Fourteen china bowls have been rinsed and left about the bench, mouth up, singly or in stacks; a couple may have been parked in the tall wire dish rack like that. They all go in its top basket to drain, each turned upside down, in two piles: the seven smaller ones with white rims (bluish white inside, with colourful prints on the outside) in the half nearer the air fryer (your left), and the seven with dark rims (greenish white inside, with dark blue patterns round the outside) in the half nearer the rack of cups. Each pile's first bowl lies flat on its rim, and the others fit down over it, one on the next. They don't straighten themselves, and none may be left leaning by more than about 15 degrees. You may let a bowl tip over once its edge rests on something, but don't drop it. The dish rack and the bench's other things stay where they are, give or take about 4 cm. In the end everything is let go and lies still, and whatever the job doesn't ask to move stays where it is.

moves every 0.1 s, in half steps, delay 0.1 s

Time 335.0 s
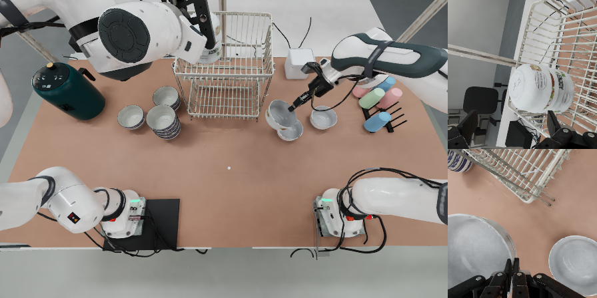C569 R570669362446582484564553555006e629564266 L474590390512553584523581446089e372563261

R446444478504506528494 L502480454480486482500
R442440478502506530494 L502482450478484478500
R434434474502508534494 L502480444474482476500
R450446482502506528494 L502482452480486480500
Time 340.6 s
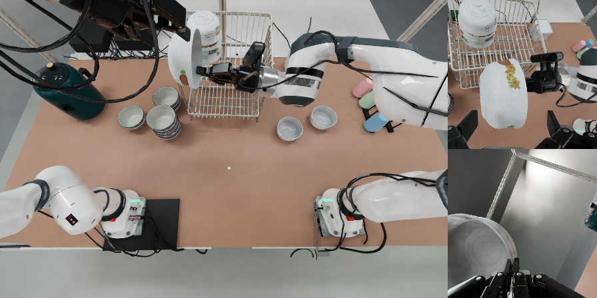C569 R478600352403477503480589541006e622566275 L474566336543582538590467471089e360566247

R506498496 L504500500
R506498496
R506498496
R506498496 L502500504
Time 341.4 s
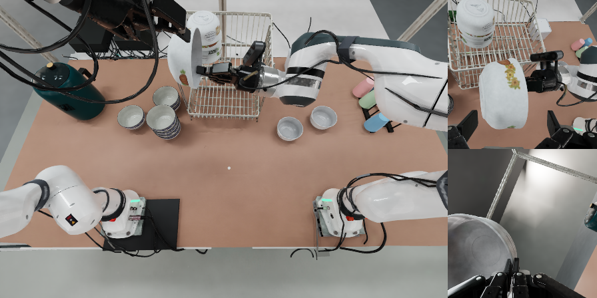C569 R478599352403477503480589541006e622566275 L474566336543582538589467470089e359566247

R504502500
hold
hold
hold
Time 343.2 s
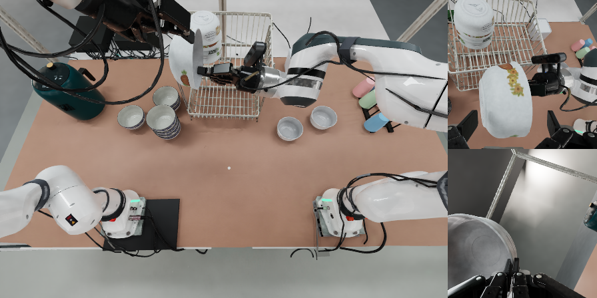C569 R479599352403477503480589541006e622566274 L475570340544582538589466470089e360566247

L496520504
L496518504
L496520504
L496520506
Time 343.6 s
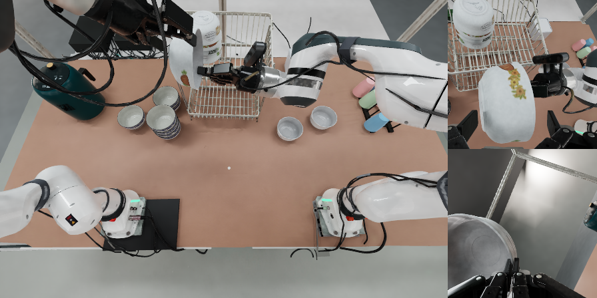C569 R479599352403477503480589541006e622566274 L476572341544582537589466470089e360566247

L496516504
L496516502
L494514502
L494510500
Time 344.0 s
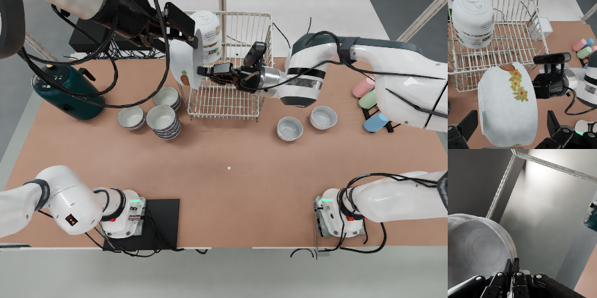C569 R479599352403477503480589541006e622566274 L476574342544582537589466470089e359566247

L494508500
L494506500
L494506498
L494506498
L492504498
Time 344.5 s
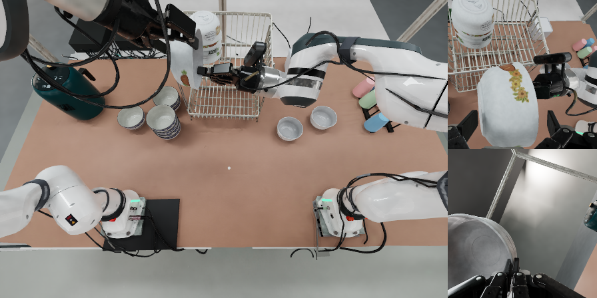C569 R479599352403477503480589541006e622566274 L476575342544582537589466470089e359566247

L492502498
L492500498
L492500498
L492498498
L494498498
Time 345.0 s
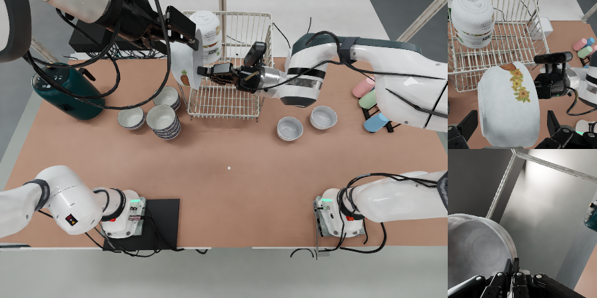C569 R479599352403477503480589541006e622566274 L476575342544582537589466470089e359566247

L496500498
L498500500
hold
hold
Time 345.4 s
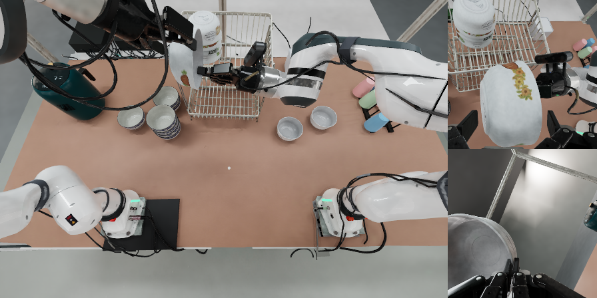C569 R479599352403477503480589541006e622566274 L475575341544582538589466470089e359566246

hold
hold
L504500500500500498460
L504500500500500498460
L502500500500500500460
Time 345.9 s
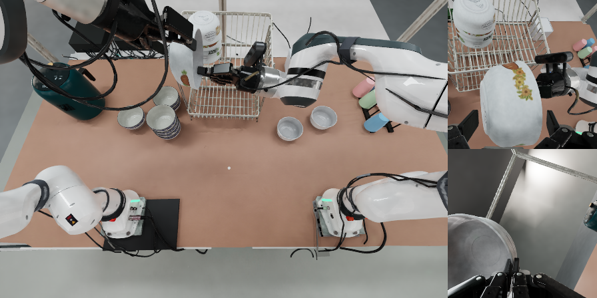C569 R479599352403477503480589541006e622566274 L475575342544581538589466470080e359566246

L500500500500500500460
L500500500500500500460
L500500500500500500460
hold
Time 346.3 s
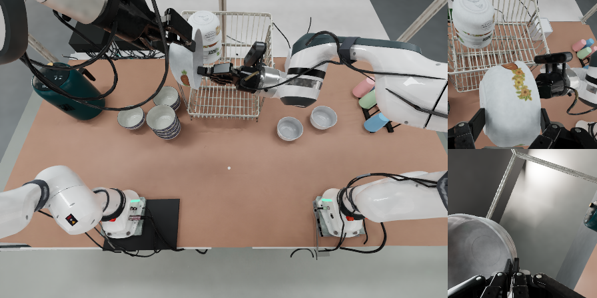C569 R479599352403477503481589541006e622566274 L475575342544581538589466470073e359566246

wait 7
R500500498500500500534
R500500498500500500534
R500500498500500500534
R500506502500502498522
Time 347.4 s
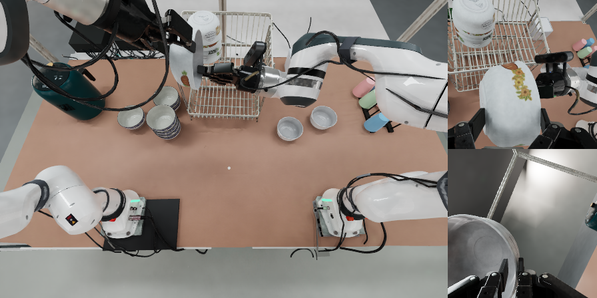C569 R479599351403476503480589541029e622566274 L475576341544582537589466470073e359566246

R500508502498502498510 L500492500
R500508502 L500490500
R500508502 L500490500
R500508502 L500492500
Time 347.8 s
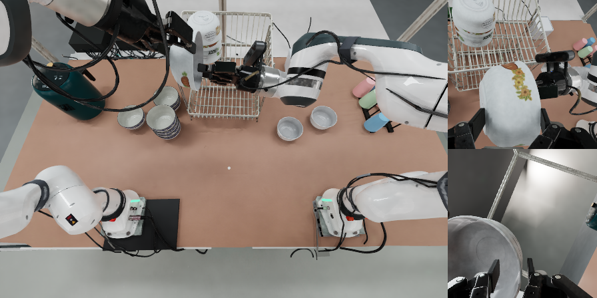C569 R479598351403477503480589541039e622565274 L475576341544582537589466470073e359566246

R500508502 L500492500
R500506502 L500496502
L502498502
hold
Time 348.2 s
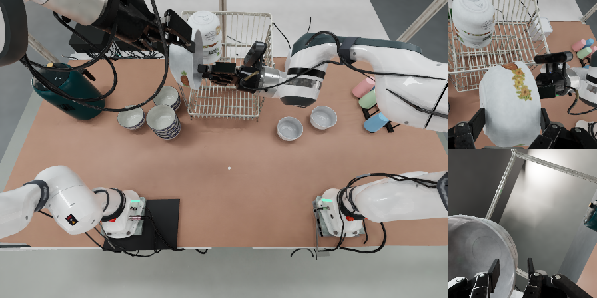C569 R479599352403478504481589541039e622565274 L475575341544581538589465470073e358566246

R514504500 L496498502
R526506498 L492498504
R552512498 L478500500498502502490
R576512496 L466502496496504506490
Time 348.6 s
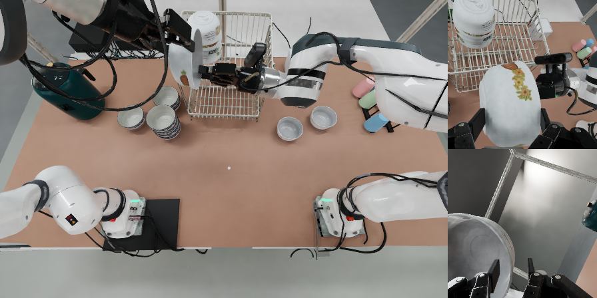C569 R480601352402478504482590540039e623565273 L475575342544581538589466470073e358566246

R596516490502498496500 L450504488492510510490
R606522484502496490500 L438506482490514516490
R600524478504494488500 L438506478490514516490
R598528470504494482500 L438506476488518518490
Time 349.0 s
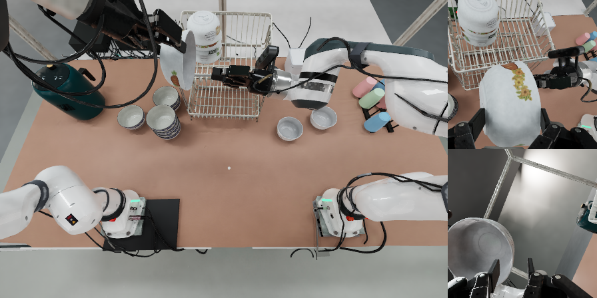C569 R491605353402480505484590540039e625565268 L469575341542584535589469466073e357567245

R596534466504492478500 L440508474488520520490
R596540464502492474500 L440510472486522522490
R578528470502492480500 L456508476488518518490
R578530470502492476500 L462508478488520518490
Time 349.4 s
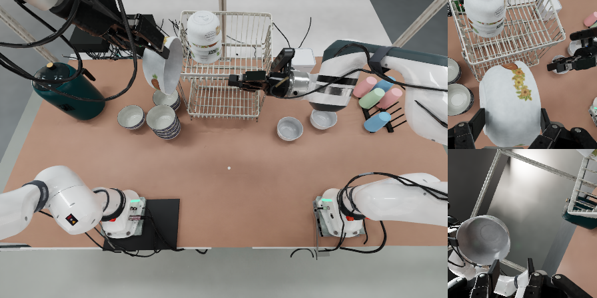C569 R505611351400492504494592540039e629564258 L458576338535590527588478459073e356567245

R578536468502492474500 L466508482488520520490
R586544468502490470500 L462510484488522524490
R572534472502492474500 L472508490490518520490
R576534470502492474500 L476508500492518522490
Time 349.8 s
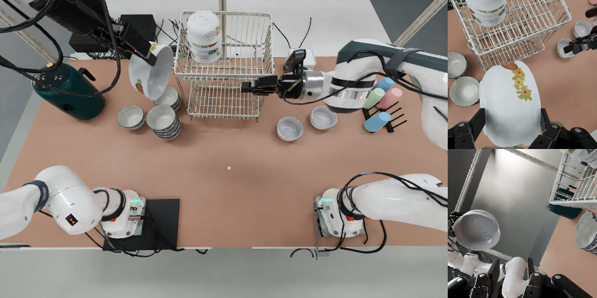C569 R515617349400506502506592540039e632565251 L452577335530593521586484451073e356567246

R578538468502492472500 L478510506492520526490
R586544468502492468500 L474512508494522530490
R572534472502492474500 L478510512496518526490
R574534470502492474500 L480508518498516528490
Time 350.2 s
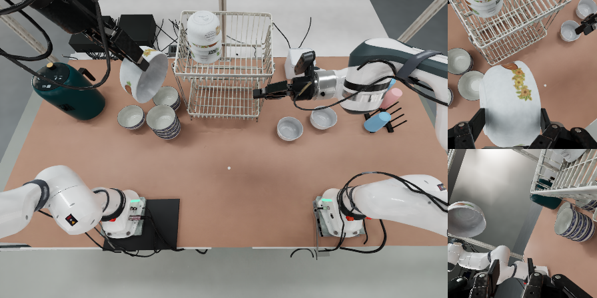C569 R524623347402519500517590540039e633566245 L448577334524596516582489443073e357566249

R578538468502492472500 L478508520498518530490
R586546468500490470500 L474508522498520532490
R572534472500492476500 L480506522500516528490
R572536480500492476500 L484506526502516528490
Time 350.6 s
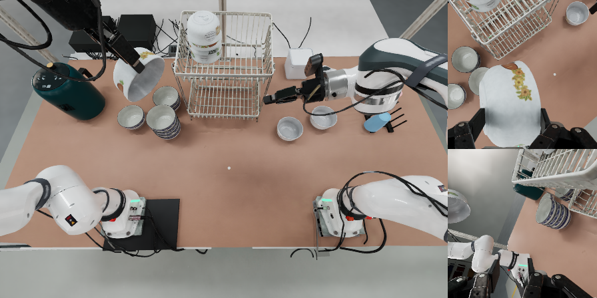C569 R535630345405533499529586541039e634568239 L445578335515598513576497435073e360565252

R572544484500492474500 L484506528502518530490
R580552488500490470500 L482508530504520532490
R562538488498492476500 L488506526502514526490
R560540498498492478500 L492506530504516526490
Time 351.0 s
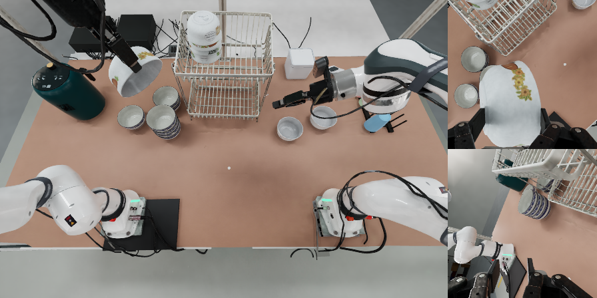C569 R545637345411545497540582542039e633569237 L442579338506599513569505428073e363564256

R562546504498492476500 L492506532506518528490
R568558510498490472500 L490506536508520532490
R556546510498492478500 L494504530508514528490
R552550516498490478500 L498504534510516526490
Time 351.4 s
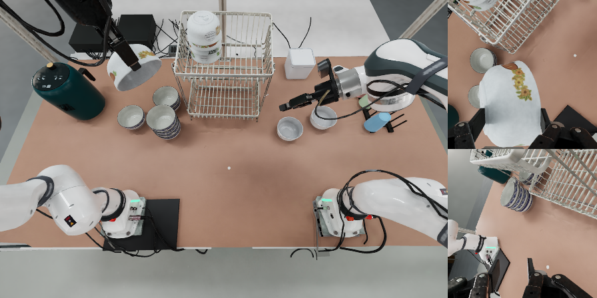C569 R555645347418557497551575543039e632569238 L441580342497599516560514421073e366563258

R554558524496490476500 L502504538512518524490
R560568532496490474500 L500504544516520526490
R546556534496490478500 L502504540514516520490
R546558538496490478500 L510504546518518518490
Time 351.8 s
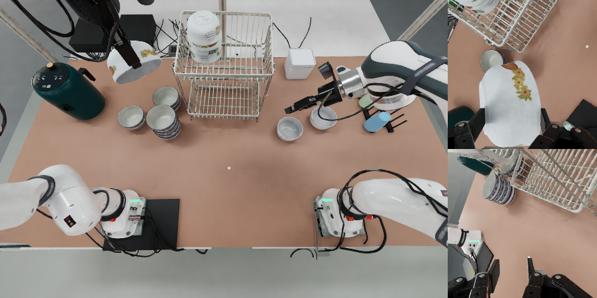C569 R562652349424565496558569543039e631568240 L441581345491598520552522417073e368563260

R548562542496488476500 L514506554520520518490
R556568544498488472500 L516508560522522518490
R544556538496490478500 L514512550520518516490
R544558538496490478500 L516514552520518514490
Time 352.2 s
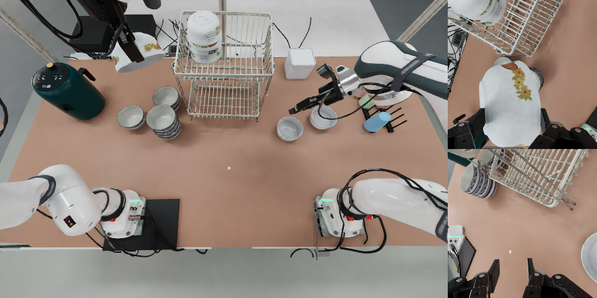C569 R571662354434575495566561543039e630566247 L443581352489595530540532414073e369563261

R548562540496488476500 L518514558522520514490
R556568542498488472500 L522514566526522516490
R544556538496490476500 L518514554522518514490
R546558538496490476500 L522514556522518514490
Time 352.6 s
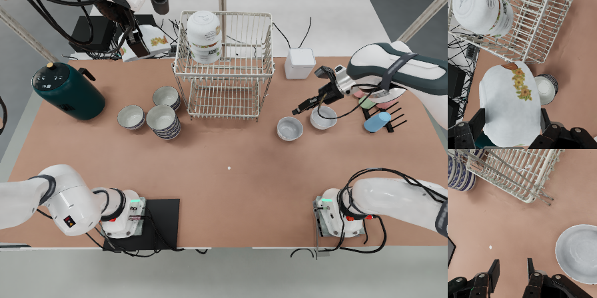C569 R578670359443582494572553545039e629565254 L446582360489591539530541414073e370563261

R548562540494490476500 L528514562524520512490
R556570542496490472500 L534512572528522512490
R544560536494490478500 L528512562522518512490
R546562538494490478500 L530514566522518512490
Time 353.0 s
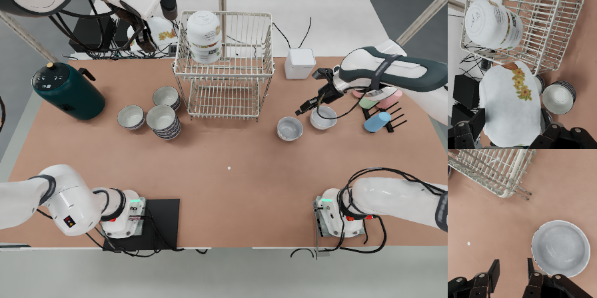C569 R586679363454588494577544546039e629564261 L450583368491586549520550416073e370563261

R550564540494490476500 L534512574524520510490
R556570544494490472500 L542512586528522510490
R544560536494492478500 L534512572522518508490
R540564536494492480500 L538514574522518508490
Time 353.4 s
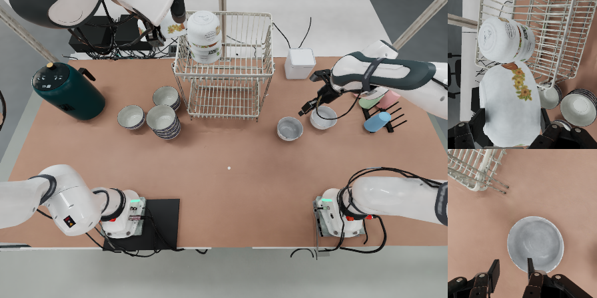C569 R593686367464593493581535547039e629564268 L455583377495582558512558419073e371563262

R540568536494490480500 L544512578524518508490
R546574536496490478500 L550510588526520508490
R534562530494492482500 L540512572522514508490
R526562526494492486500 L544514574520514508490
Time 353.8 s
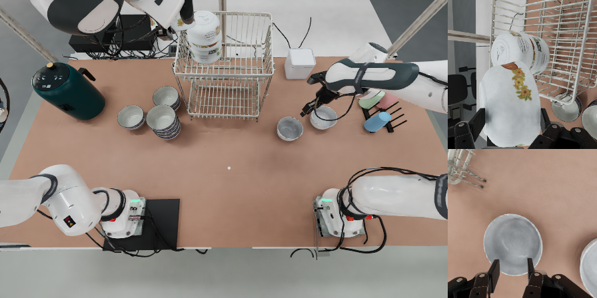C569 R600695371475596492584526548039e630565277 L461585388501575566504566425073e373563265

R520562522494492488500 L548512578522516506490
R520566522496492488500 L554510586524518506490
R516558518496492490500 L544510574520514506490
R510556512494494494500 L546518574522514506490
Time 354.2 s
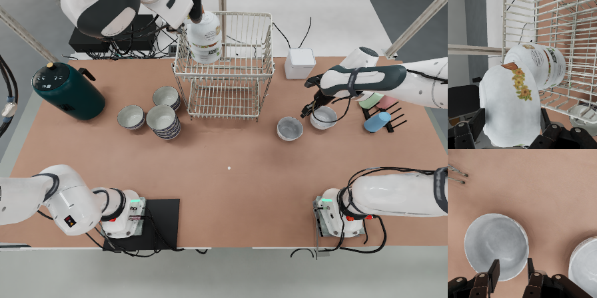C569 R603702373479598492585522548039e631566283 L467585397505570572499572430073e376563269

R504552508494494496500 L550520574526514504490
R502550508496494496500 L552520574526514504490
R502538508496492496500 L540520554520510504490
R500528506496492498500 L532528544518506502490
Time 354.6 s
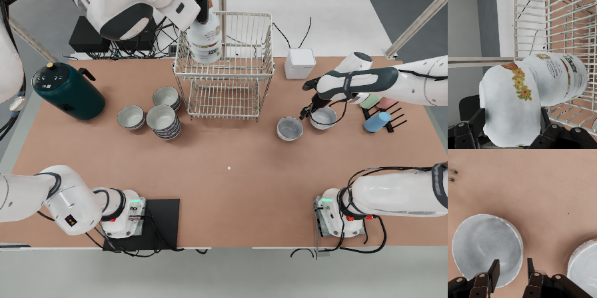C569 R604707374481598492585521548039e632567288 L472587407510562578493578438073e379564273

R500520504496492498500 L528528536520504500490
R500514504496494498500 L526528532522502498490
R500514504496494498500 L524530526518502498490
R500514504496494498500 L520528518514502498490
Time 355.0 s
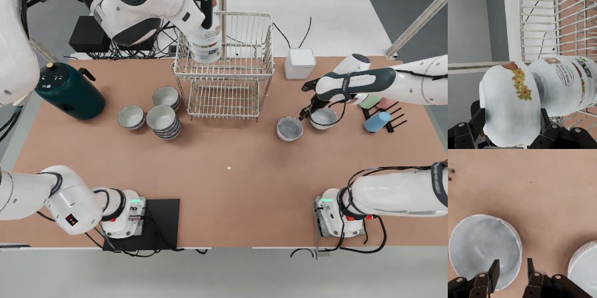C569 R604709374481598492585521548039e632568290 L475590413512556582491583445073e381564275

R500512504496494498500 L518526514512500498490
R498510502496496498500 L514524510512500498490
R498506500 L514524508514500498490
L514526508514500496490
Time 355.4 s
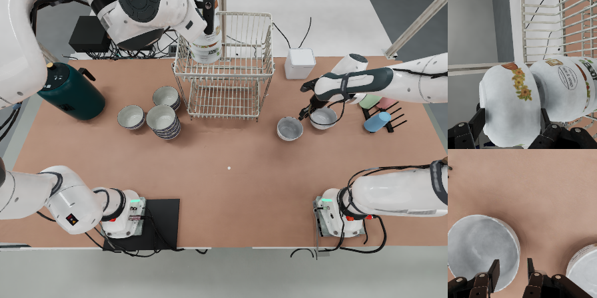C569 R604710375482598490584520550039e633568292 L476593415513552585491586449073e382565276

R500498496 L514528508512500496490
R502496496 L514526506510500498490
R502496496 L514520504506500498490
R502496496 L516514502
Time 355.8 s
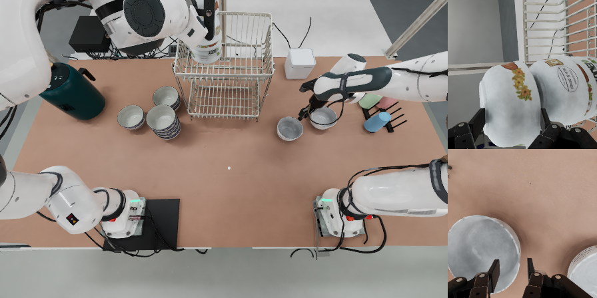C569 R604711375482598489584521550039e633569293 L476595416513548587492588453073e382565277

R502496498 L516508500
R502496498 L514508500
R502496498 L514508500
R502496498 L514508500
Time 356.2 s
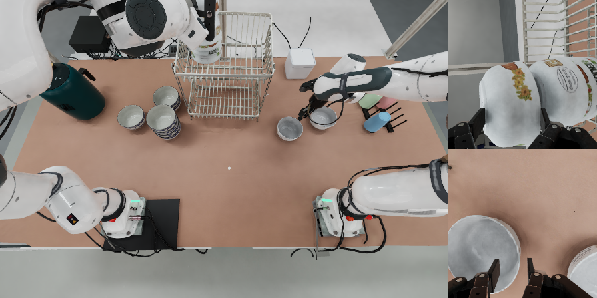C569 R604711375482598489584521550039e633569293 L476596416513547587492588454073e382565277

R502496498 L512508500
R502496498 L508504498
R502496498 L506500498
R502496498 L502496498
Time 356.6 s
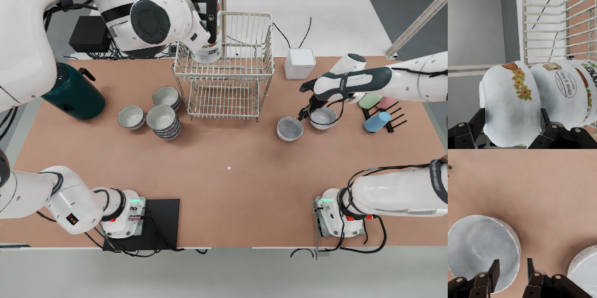C569 R604711375482598489584521550039e633569293 L477597416513546588492589454073e383565278

R502496498 L500494498
R502498496 L498494500
R502500496 L496494502
R502500496 L496494502
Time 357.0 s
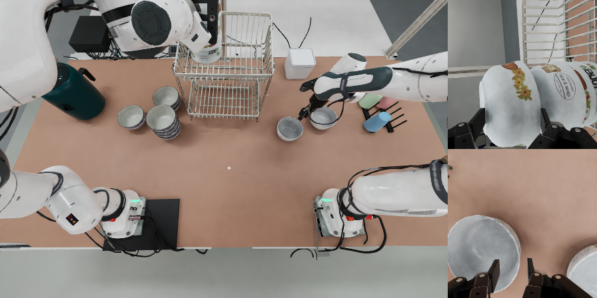C569 R604710375482598489584521550039e633569292 L478597416514546588492589454073e383565278

R502502496 L496496500
R502502496 L498496500
R502502496
hold
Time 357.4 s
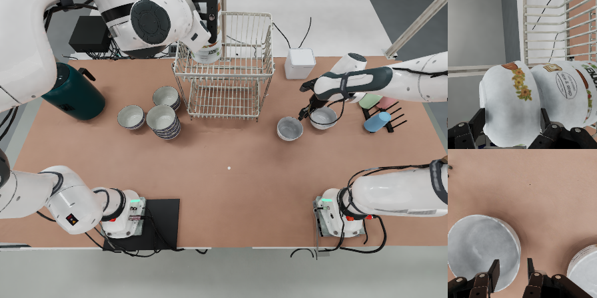C569 R604710375482598489584521550039e633568292 L478597416514546588493589454073e383565278

hold
hold
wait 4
R498512502 L498506496504500500490
R498524502 L498512494506500500490
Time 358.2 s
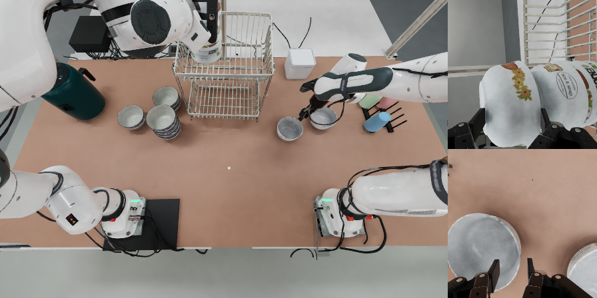C569 R604710374483598489584521550039e633568292 L478597416514546588492589455073e383565278

R496540502 L496520490508500498490
R494554502 L496530486506500498490
R492550504 L498528486
R488554506 L498532484504502498490
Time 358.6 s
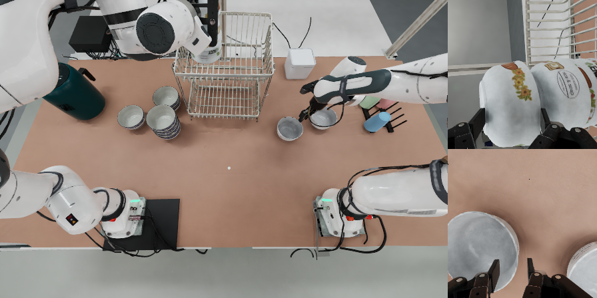C569 R605713373483598490584520550039e633569293 L477598417512542590492591459073e383565278

R486552508 L500532482504504496490
R486544508 L500528482502504496490
R486540508 L500530482
R486534508 L498528484
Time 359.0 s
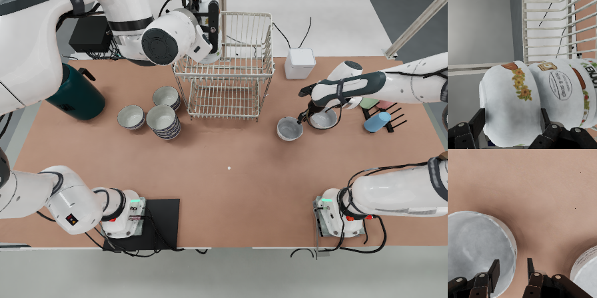C569 R605718373483598490584520550039e633570296 L477601416512539591492592461073e383565278

R486532508 L498526484
R488526508 L498526484
R488524508 L498526484
R490520508 L498522484
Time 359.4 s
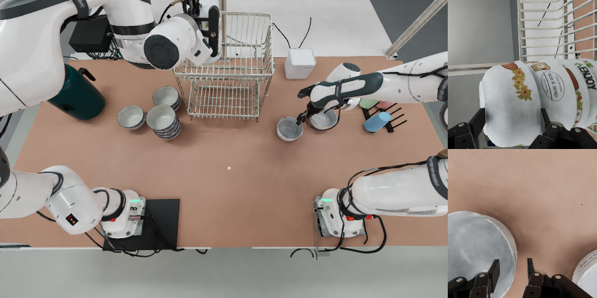C569 R604719373483598490584520550039e633571298 L477604416512539591492592461073e383565278

R490520510 L498520484
R490520510 L498518484
R490520510 L498516484
R490518508 L498512486
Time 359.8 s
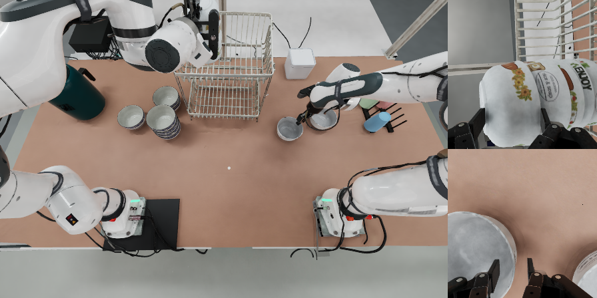C569 R604720373483598490584520550039e633571298 L477606415512539591492592461073e383565278

R492512508 L498510486
R494506510 L498508486
R498500510 L498508488
R500496506 L496506488
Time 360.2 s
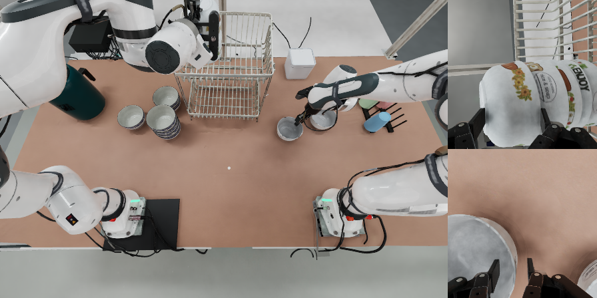C569 R603722374483598489584521550039e634572301 L477607415513540591493592461073e383565277

R500496502 L494504494
R500496496 L494502498
R500496494
R500496494
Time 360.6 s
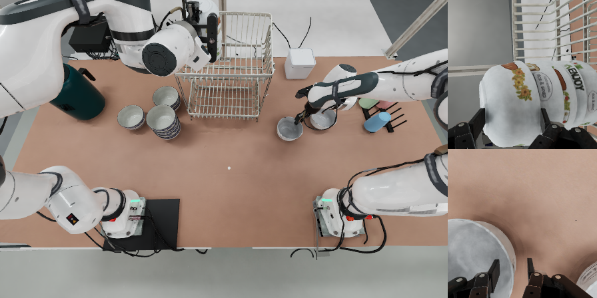C569 R603722375482598490584521550039e634572302 L477607413514540591493592461073e382565276

R502496494
R502496494
R502496494
R502496496
R502496496
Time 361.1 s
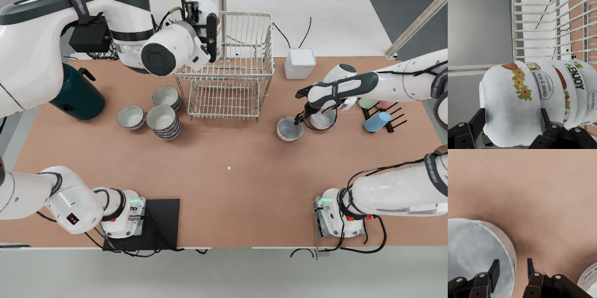C569 R603722375482598489584521550039e634572301 L477607413514540591493592461073e382564276

R502496498
R502496498
R502496498
R502496498
R502496498
R502496498
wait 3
